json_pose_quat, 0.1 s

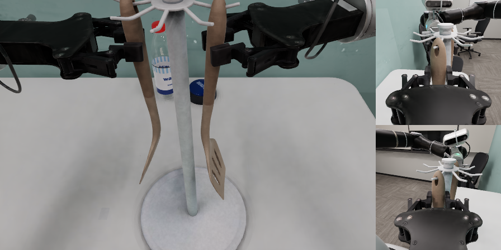R 409 -16 368, -22 97 -7, 98 22 2, 22. L 428 79 364, 1 -100 -9, -100 -1 -1, 23. Camera 180 22 501, 68 0 -73, -4 -100 -4
{"right": {"position": [0.409, -0.016, 0.368], "rotation": [0.526, -0.453, -0.576, -0.431], "gripper": 0.022}, "left": {"position": [0.428, 0.079, 0.364], "rotation": [0.471, 0.520, -0.523, 0.483], "gripper": 0.023}}

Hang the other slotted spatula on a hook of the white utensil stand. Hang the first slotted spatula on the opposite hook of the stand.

{"right": {"position": [0.408, -0.016, 0.368], "rotation": [0.526, -0.454, -0.575, -0.432], "gripper": 0.042}, "left": {"gripper": 0.042}}
